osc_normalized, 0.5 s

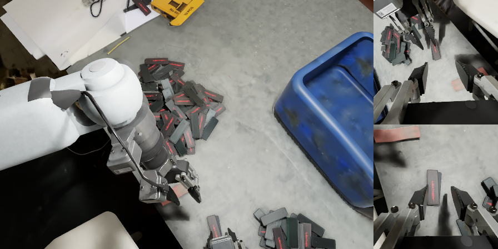R 659 -35 31, 36 47 -81, 88 -45 13, 39. L 646 61 106, 5 -57 -82, -74 53 -42, 43. Camera 592 -1 763, 23 27 -93, 76 -65 0

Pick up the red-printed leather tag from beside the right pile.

[-0.017, -0.002, -0.008, -0.006, 0.014, 0.013, 0.25, -0.003, 0.004, -0.005, 0.000, 0.000, 0.000, 0.14]
